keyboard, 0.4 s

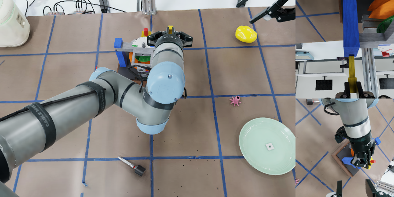R 184 325 340, -44 88 18, -65 -45 61, 38. L 44 536 479, 9 47 88, -100 1 9, 13. Camera 802, -5 91 42, 100 5 0

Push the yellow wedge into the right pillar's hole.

L> f11 x11
